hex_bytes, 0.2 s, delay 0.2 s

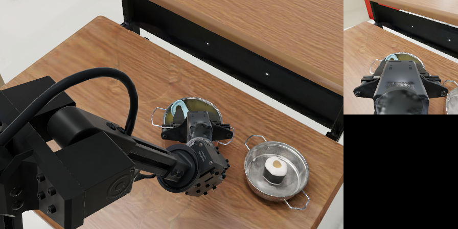R 34 516 387, -4 46 89, 100 2 3, 33. Camera 610, 0 79 61, 100 0 0

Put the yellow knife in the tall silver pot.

9177D676080D7FE80C006
